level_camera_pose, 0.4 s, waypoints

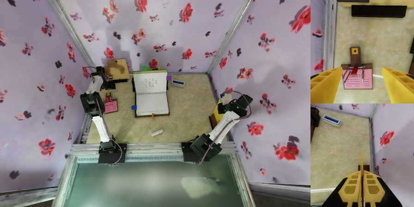R 449 714 398, 13 76 64, 98 -20 4, 3. L -404 842 635, -9 95 28, 98 4 18, 82. Camera 963, 0 86 50, 100 0 0
R612679350513576564598480504003 L399710409491595528598504518082

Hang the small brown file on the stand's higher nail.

R613667349507575566598484507000 L389724408496599515597500525082
